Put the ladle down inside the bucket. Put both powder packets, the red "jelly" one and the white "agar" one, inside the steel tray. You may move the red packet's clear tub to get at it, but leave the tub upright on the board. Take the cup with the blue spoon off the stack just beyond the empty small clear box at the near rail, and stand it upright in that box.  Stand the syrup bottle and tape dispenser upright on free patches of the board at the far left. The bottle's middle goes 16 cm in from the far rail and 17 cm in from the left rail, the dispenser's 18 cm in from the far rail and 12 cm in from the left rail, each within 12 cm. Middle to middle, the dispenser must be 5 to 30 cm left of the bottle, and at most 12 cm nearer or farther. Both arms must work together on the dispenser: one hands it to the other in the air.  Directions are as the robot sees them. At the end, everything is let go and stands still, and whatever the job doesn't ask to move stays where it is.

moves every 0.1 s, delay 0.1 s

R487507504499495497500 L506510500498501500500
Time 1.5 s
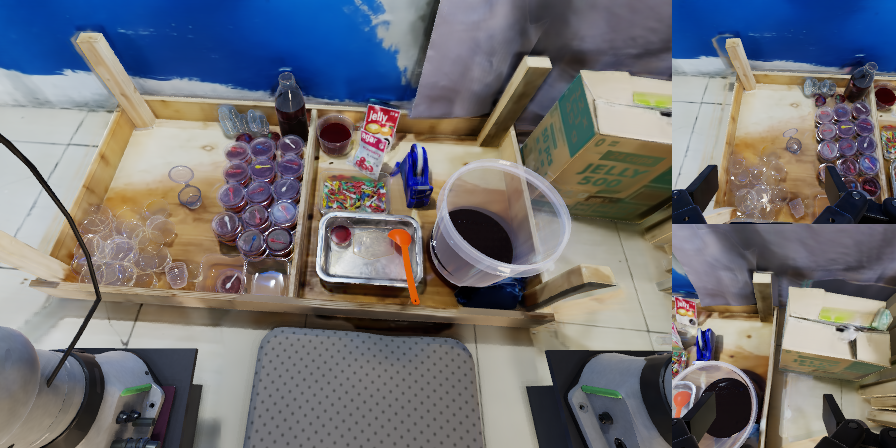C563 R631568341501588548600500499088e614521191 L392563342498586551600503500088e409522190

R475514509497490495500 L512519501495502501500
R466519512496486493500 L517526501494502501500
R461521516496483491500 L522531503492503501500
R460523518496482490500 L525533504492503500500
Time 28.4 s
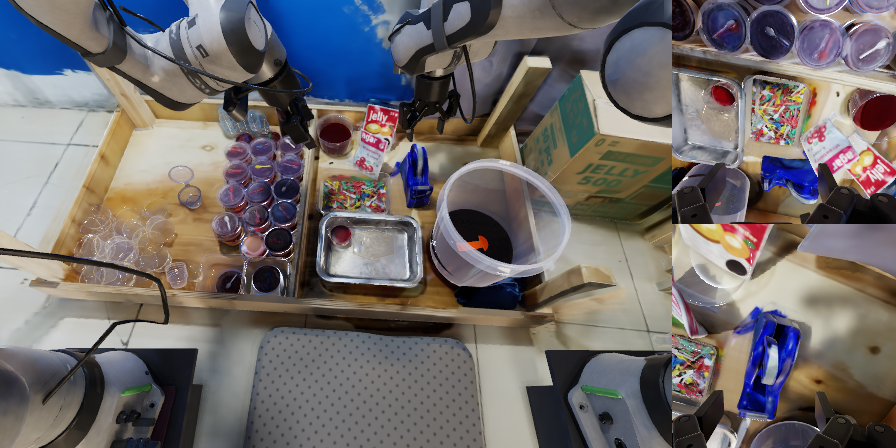C563 R555675398508598479597498526078e578543317 L486649379539592497490507599078e422512301

R498516499501517503500
R497514501502515503500
R496515502502511503500
R496518500502508503500
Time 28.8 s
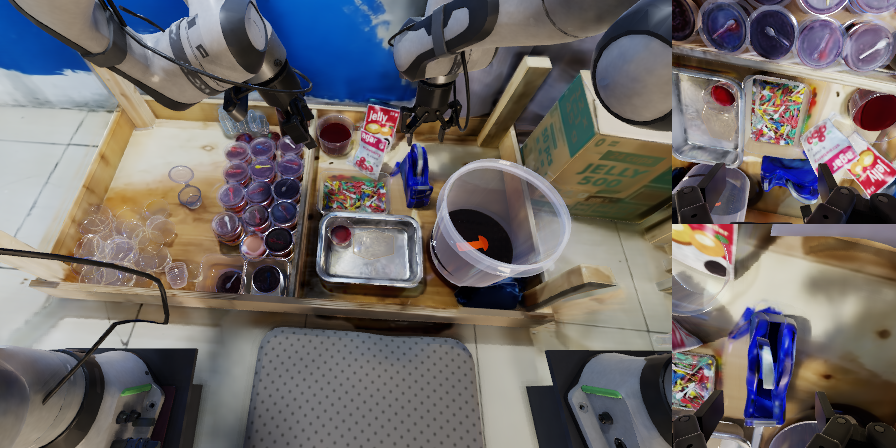C563 R555679397505597477599498512078e578546318 L486649379539592497490507599078e422512301

R496528498502505502500
R496536496502504502500
R495543495502503503500
R494545494502503503500
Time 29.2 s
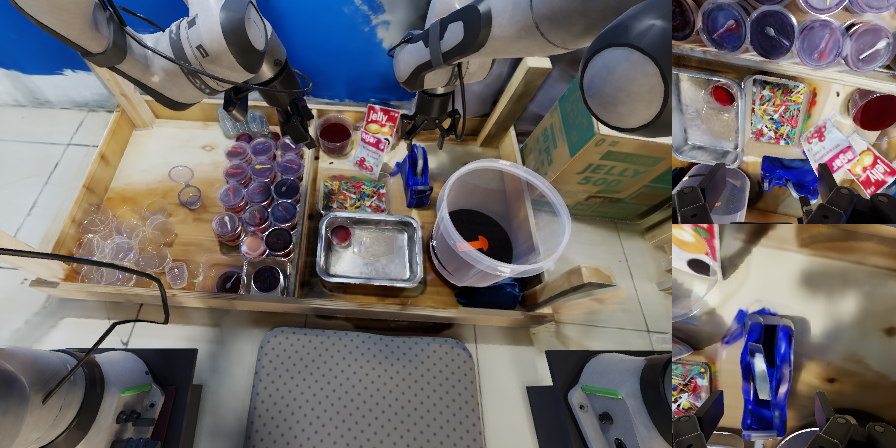C563 R556687396505597477599497510078e577549319 L486649379539592497490507599078e422512301

R493542495502502503500
R492537497502502503500
R491528501502502504500
R491521503503502504500
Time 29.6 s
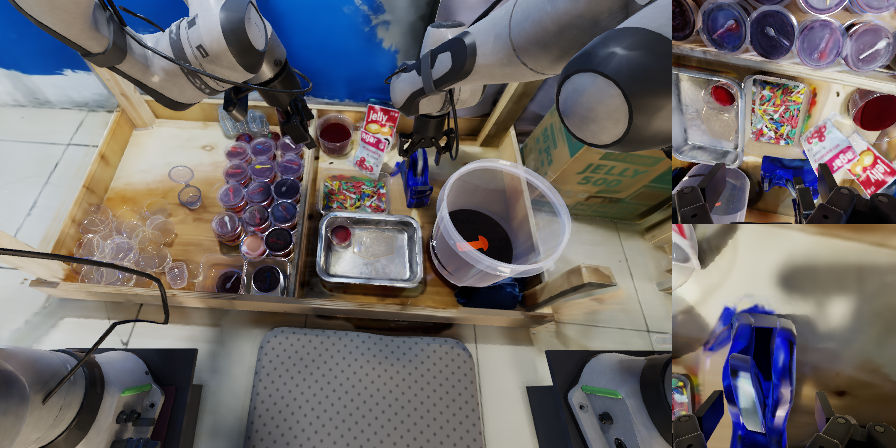C563 R557699392506597477599496510078e576555320 L486649379539592497490507599078e422512301

R491512505503502504500
R491506506502502504500
R491503506502502504500
R491502506502502504500
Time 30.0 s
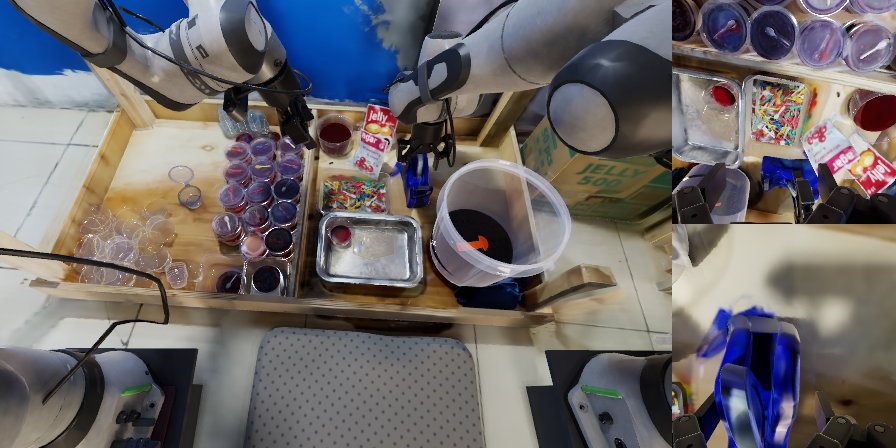C563 R556701392506597478599496510078e576557320 L486649379539592497490507599078e422512301

R492502505502502504460
R492503504502502504460
R494503504501502504460
R497503502501501503460
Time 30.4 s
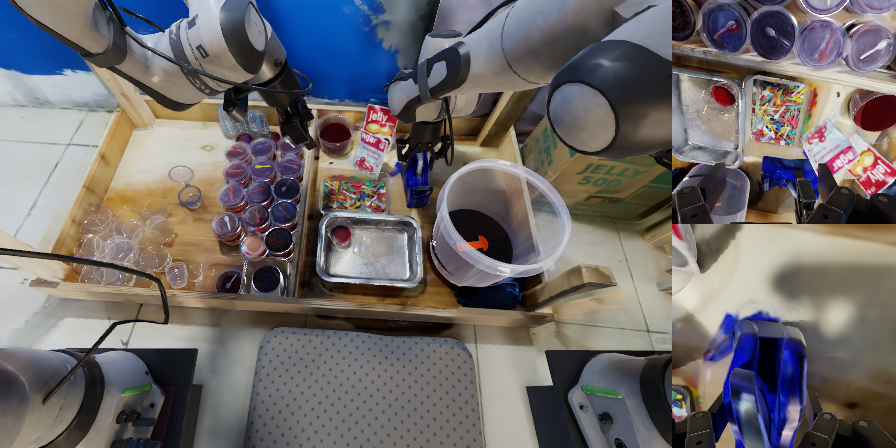C563 R554701393503598478600499508057e576557321 L486649379539592497490507599078e422512301

R500503502501500501460
R500503502501500501460
R500503502501500501460
R500503502
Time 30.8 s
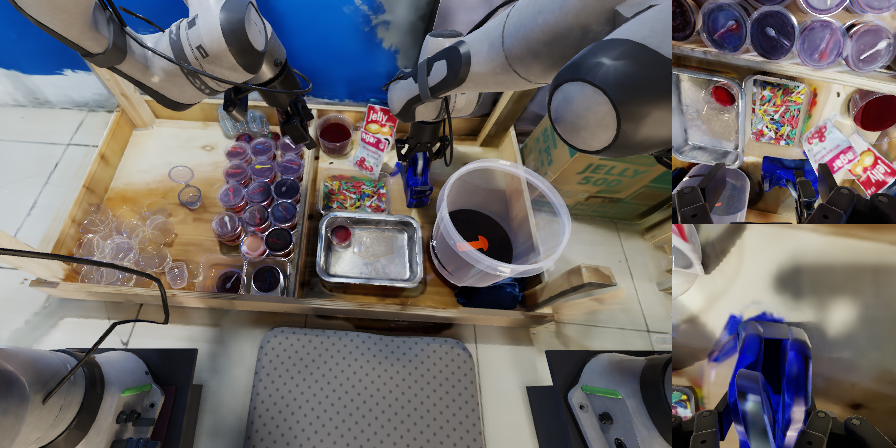C563 R554701393502598478600499507057e576557321 L486649379539592497490507599078e422512301

R500502502
R500503502
R500503502
R500490502
R501478501
R501466501
R501454500
R501443496
R502436493
R500434487498500499490
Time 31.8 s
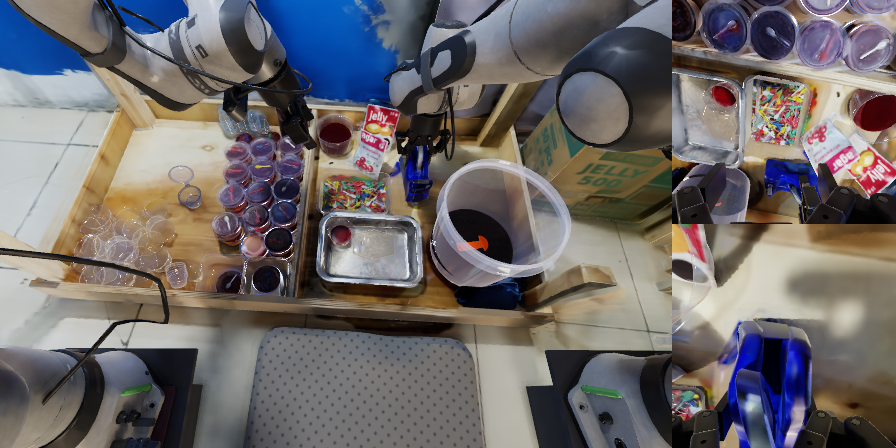C563 R553694397500598481600501506057e577553320 L486649379539592497490507599078e422512301

R499435482497501499490
R493440476496509498490e503451478
R487445472496517497490
R481450469496522497490
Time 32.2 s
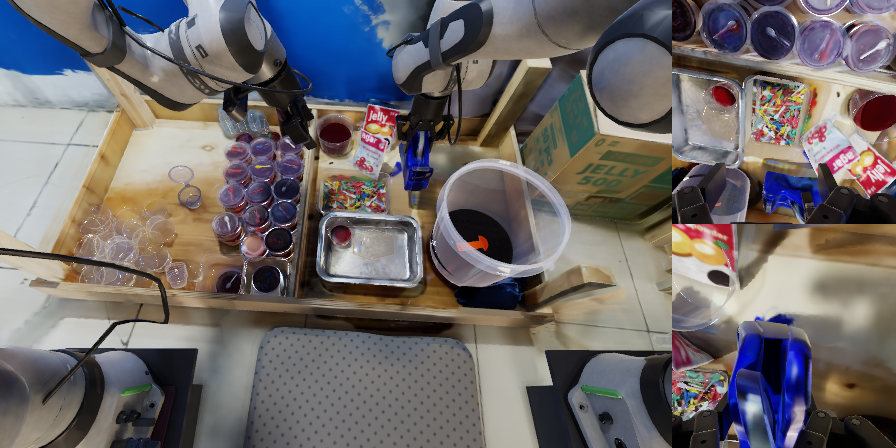C563 R550682396498598482600502499057e578544317 L486649379539592497490507599078e422512301

R475453468497525498490
R471458467497526498490
R470460469497527498490
R474466473497528498490
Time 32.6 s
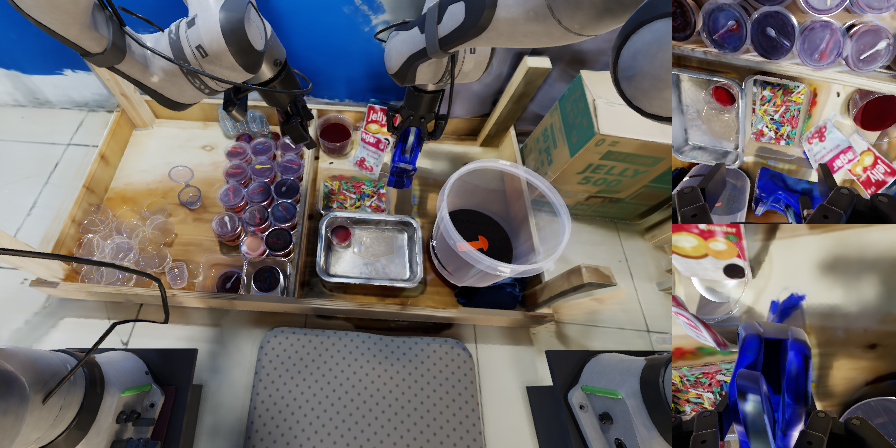C563 R540675391493598481597502475057e576539313 L486649379539592497490507599078e422512301

R478470476498528499490
R480474480498528499490
R481477482499528499490
R480480484499528498490
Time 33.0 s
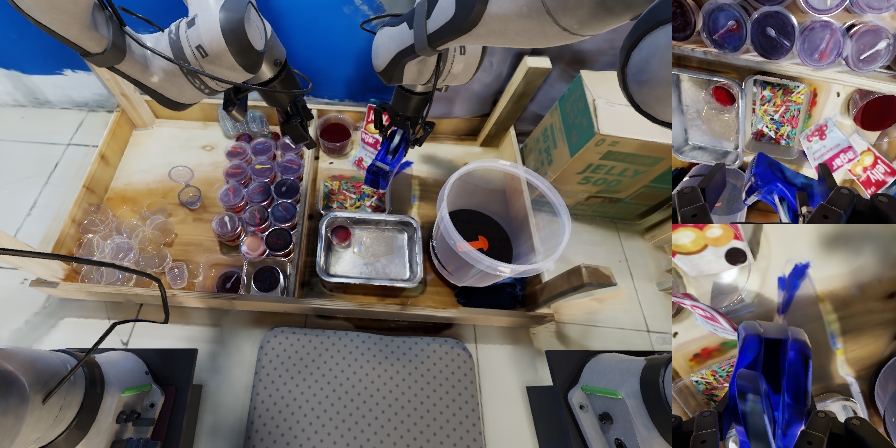C563 R532673387488598482586501449057e573536309 L486649379539592497490507599078e422512301

R478481484500528498490
R476482484500528499490
R476483485500528499490
R476483485500528499490
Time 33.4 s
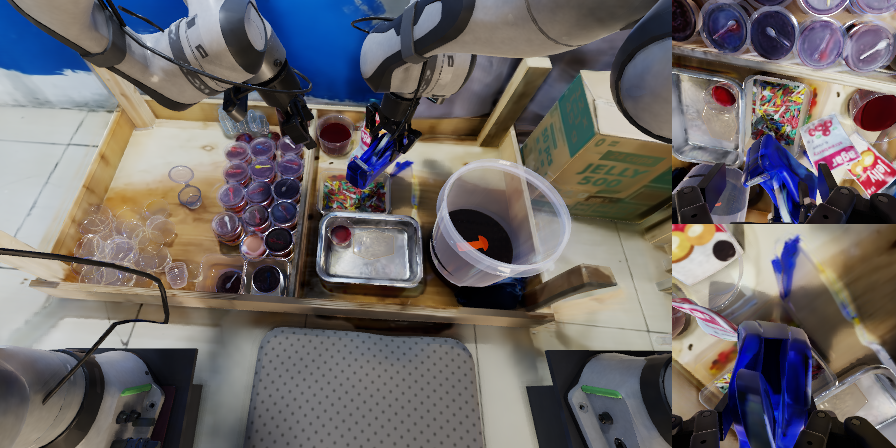C563 R524673385484598486569501428057e570536306 L486649379539592497490507599078e422512301

R477483486499528499490
R476483487500528499490
R476484487500528499490
R477485488500526499490e492488482
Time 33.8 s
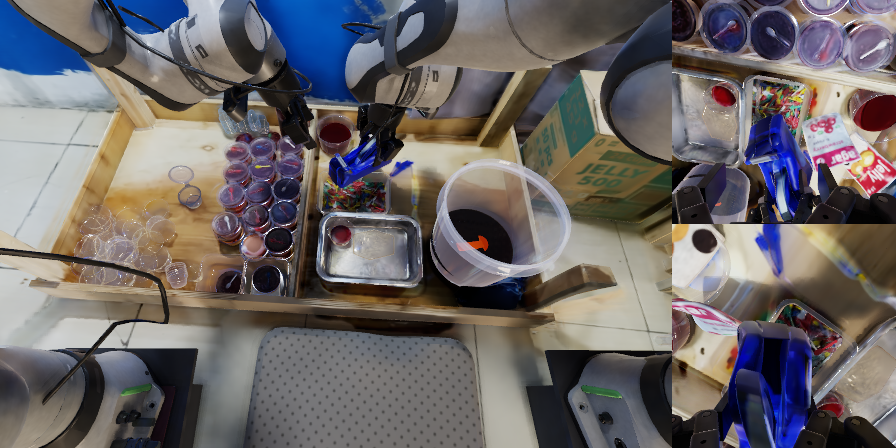C563 R516673383481598490547500412057e566536303 L486649379539592497490507599078e422512301

R480486489500524499490e493489484
R484486491500520499490
R486486492500517500490
R488487493500514500490
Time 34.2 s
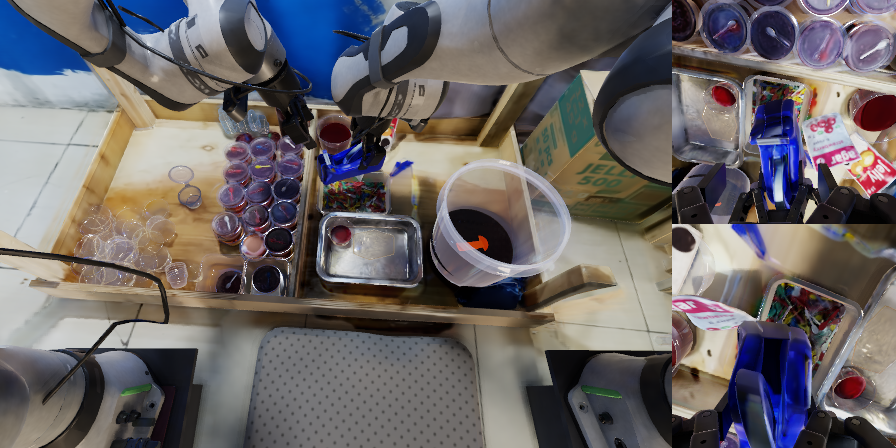C563 R511673381480598494527500404057e564536301 L486649379539592497490507599078e422512301

R489487494500512500490
R491488494500511500490
R491487495500511500490
R491487495500510500490
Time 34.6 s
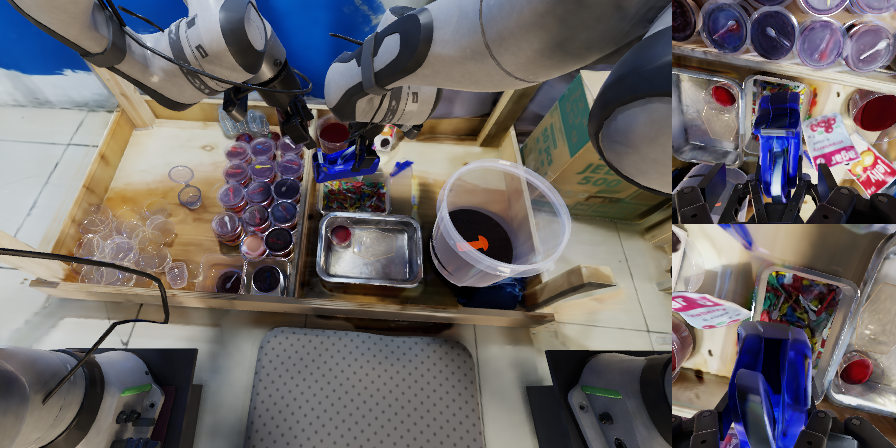C563 R508674380479598496517499401057e563536299 L486649379539592497490507599078e422512301

R493487496501508500490
R495486497501505500490
R497486497501503499490
R499486498
